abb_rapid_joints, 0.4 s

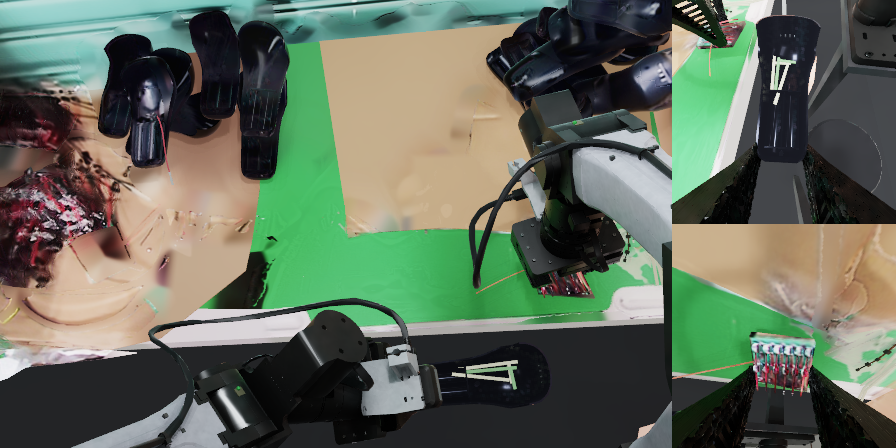R joints 14 102 59 -56 2 -4, 250 -170 21, -15 -7 -99, 32 -95 2, 54. L joints -51 60 9 3 17 23, 111 4 28, 15 -69 -71, -98 -16 -5, 43. Camera -5 4 850, 35 10 -93, 4 -100 -9
T_ROB_R: MoveAbsJ [14.4,102.2,59.4,-56.0,1.6,-4.3], vmax, fine, tool0;
T_ROB_R: g_MoveTo 54.3;
T_ROB_L: MoveAbsJ [-51.5,59.8,9.3,2.7,17.4,22.9], vmax, fine, tool0;
T_ROB_L: g_MoveTo 43.5;

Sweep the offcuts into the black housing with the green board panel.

T_ROB_R: MoveAbsJ [14.1,103.3,59.3,-55.6,0.7,-4.8], vmax, fine, tool0;
T_ROB_R: g_MoveTo 13.8;
T_ROB_L: MoveAbsJ [-46.5,46.9,18.5,-24.8,18.3,22.5], vmax, fine, tool0;
T_ROB_L: g_MoveTo 0.0;
